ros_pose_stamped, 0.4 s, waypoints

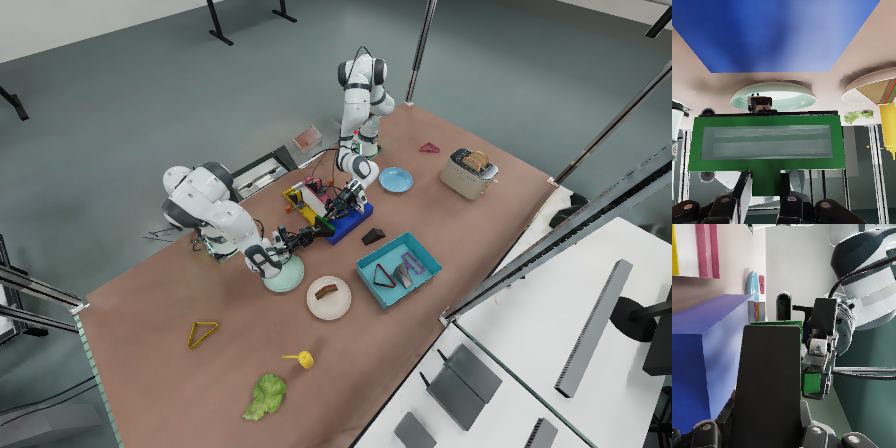R 323 -172 126, 21 98 1, 0 -1 100, 45. L 322 -112 169, 5 -96 -29, 100 5 1, 22. Camera 871 -572 1204, -40 38 -83, 68 73 0
right_pose: {position: {x: 0.3234, y: -0.1721, z: 0.1256}, orientation: {x: 0.076, y: 0.701, z: 0.706, w: 0.073}}
right_gripper: {position: 0.0447}
left_pose: {position: {x: 0.3215, y: -0.1122, z: 0.1685}, orientation: {x: 0.555, y: 0.578, z: -0.408, w: 0.436}}
left_gripper: {position: 0.0216}

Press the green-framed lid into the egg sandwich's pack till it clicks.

right_gripper: {position: 0.0050}
left_pose: {position: {x: 0.3217, y: -0.1156, z: 0.1597}, orientation: {x: 0.561, y: 0.574, z: -0.419, w: 0.426}}
left_gripper: {position: 0.0004}
